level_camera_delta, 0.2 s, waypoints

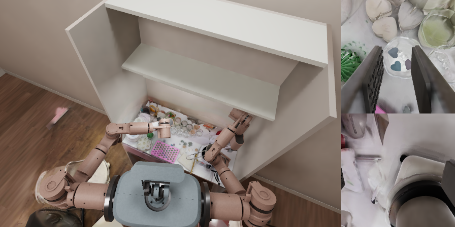R 419 1143 496, -1 100 1, -9 0 -100, 82. L -55 1185 649, -12 91 39, 95 0 30, 23. Camera 1274, 2 84 54, 100 -2 0

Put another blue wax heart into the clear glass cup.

R500500500 L504509491498511501501
